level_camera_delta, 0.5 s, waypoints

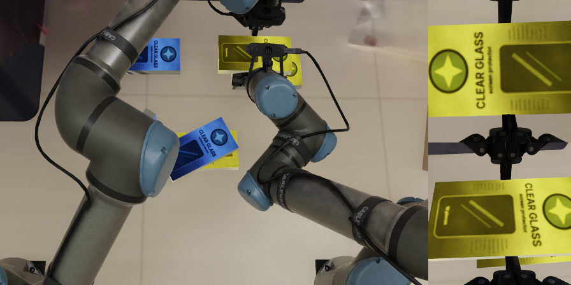R 169 1134 499, 1 85 53, 100 0 -2, 0. L 168 1127 616, 0 99 -16, -100 0 2, 0. Camera 1236, 6 96 28, 100 -6 0

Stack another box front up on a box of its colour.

R525520500500500500499 L525525495499500500499
